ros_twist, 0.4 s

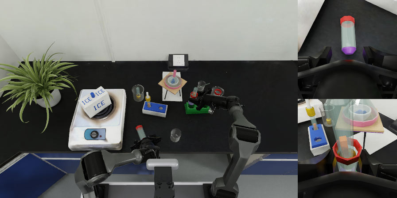R 490 -227 148, 51 74 -44, 82 -57 1, 38. L 258 61 77, 61 21 -77, 31 -95 -1, 61. Camera -117 17 998, 57 1 -82, 0 -100 -2

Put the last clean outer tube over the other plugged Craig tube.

right_twist: {linear: {x: 0.004, y: -0.008, z: -0.026}, angular: {x: -0.02, y: 0.00, z: 0.01}}
right_gripper: {position: 0.000}
left_twist: {linear: {x: 0.000, y: 0.002, z: 0.000}, angular: {x: 0.02, y: 0.00, z: -0.01}}
left_gripper: {position: 0.062}
